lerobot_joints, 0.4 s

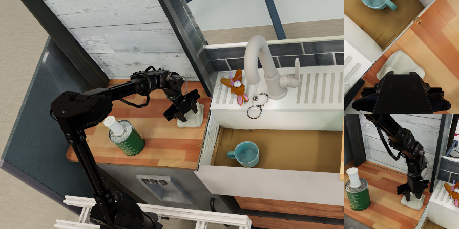R joints -2 22 23 1 44 126, 320 -11 19, 2 0 -100, -77 64 -1, 25. Camera -145 -514 875, 41 49 -77, 32 -87 -38
{"j1.pos": -1.9, "j2.pos": 22.1, "j3.pos": 22.6, "j4.pos": 1.2, "j5.pos": 44.1, "j6.pos": 126.4, "grip.pos": 50}

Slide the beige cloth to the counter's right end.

{"j1.pos": -2.5, "j2.pos": 21.6, "j3.pos": 22.1, "j4.pos": 0.9, "j5.pos": 46.0, "j6.pos": 126.4, "grip.pos": 48}
